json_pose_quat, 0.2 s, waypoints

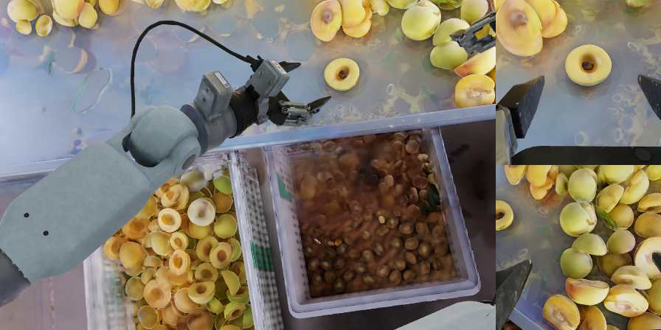R 424 -337 542, 55 14 -82, 24 -97 0, 101. L 487 -89 461, 18 -76 -62, -97 -23 0, 82. Camera 135 -67 1249, 32 17 -93, -39 -88 -29
{"right": {"position": [0.424, -0.337, 0.542], "rotation": [0.038, -0.948, -0.117, -0.295], "gripper": 0.101}, "left": {"position": [0.487, -0.089, 0.461], "rotation": [0.268, 0.707, -0.557, 0.342], "gripper": 0.082}}

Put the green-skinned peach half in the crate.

{"left": {"position": [0.490, -0.098, 0.458], "rotation": [0.267, 0.708, -0.554, 0.348]}}
